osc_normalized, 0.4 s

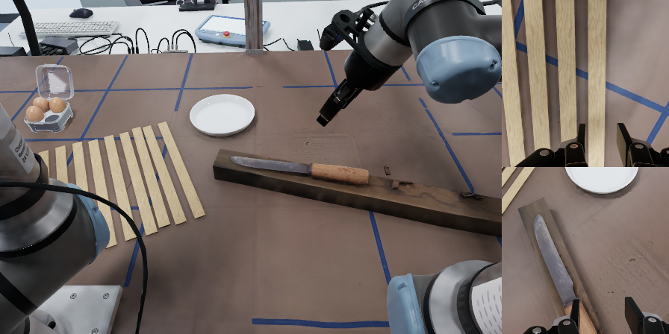R 399 -147 188, 26 33 -91, 79 -61 0, 46. L 345 626 96, 0 0 -100, -41 91 0, 30. Camera -149 -14 601, 70 3 -71, 2 -100 -3

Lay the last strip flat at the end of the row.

[0.000, 0.000, 0.000, 0.000, 0.000, 0.000, -0.06, -0.001, 0.001, -0.008, 0.000, 0.000, 0.000, 0.29]
